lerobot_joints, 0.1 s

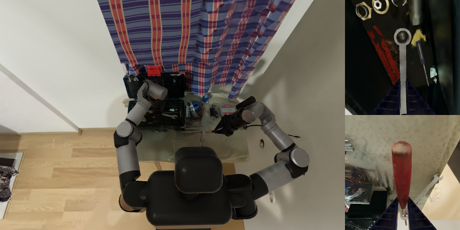R joints -54 -81 33 -105 -111 81 36, 351 -209 145, 0 40 -92, -100 0 0, 17. L joints -91 35 -56 -48 83 95 -17, 498 119 99, 0 -3 -100, 96 -28 0, 11. Camera -28 55 1185, 43 -1 -90, -3 -100 -1
{"right_j1.pos": -53.5, "right_j2.pos": -81.4, "right_j3.pos": 32.7, "right_j4.pos": -104.6, "right_j5.pos": -111.2, "right_j6.pos": 80.8, "right_j7.pos": 36.2, "right_grip.pos": 17, "left_j1.pos": -90.6, "left_j2.pos": 35.2, "left_j3.pos": -56.3, "left_j4.pos": -48.0, "left_j5.pos": 82.8, "left_j6.pos": 95.4, "left_j7.pos": -17.4, "left_grip.pos": 10}

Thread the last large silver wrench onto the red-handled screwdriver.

{"right_j1.pos": -53.5, "right_j2.pos": -81.4, "right_j3.pos": 32.7, "right_j4.pos": -104.6, "right_j5.pos": -111.2, "right_j6.pos": 80.8, "right_j7.pos": 36.2, "right_grip.pos": 0, "left_j1.pos": -91.1, "left_j2.pos": 38.5, "left_j3.pos": -53.3, "left_j4.pos": -49.3, "left_j5.pos": 86.1, "left_j6.pos": 96.1, "left_j7.pos": -9.0, "left_grip.pos": 0}
